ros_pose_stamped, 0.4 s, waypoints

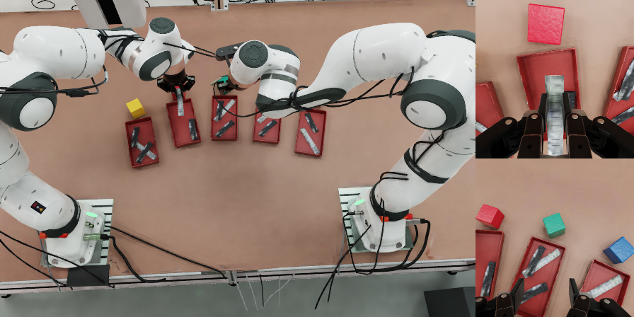R 394 -48 211, 38 12 -92, 26 -97 -2, 57. L 438 158 127, 3 2 -100, 6 -100 -2, 19. Camera -308 -25 1214, 40 -2 -92, -5 -100 0
right_pose: {position: {x: 0.3938, y: -0.0478, z: 0.2112}, orientation: {x: -0.971, y: -0.125, z: -0.198, w: 0.037}}
right_gripper: {position: 0.0574}
left_pose: {position: {x: 0.4377, y: 0.1575, z: 0.1270}, orientation: {x: -0.999, y: -0.031, z: -0.014, w: 0.010}}
left_gripper: {position: 0.0190}

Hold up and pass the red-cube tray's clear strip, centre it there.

right_pose: {position: {x: 0.3364, y: 0.0443, z: 0.2043}, orientation: {x: -0.919, y: -0.203, z: -0.330, w: 0.075}}
right_gripper: {position: 0.0577}
left_pose: {position: {x: 0.4611, y: 0.1659, z: 0.1852}, orientation: {x: -0.977, y: -0.214, z: 0.001, w: 0.003}}
left_gripper: {position: 0.0000}
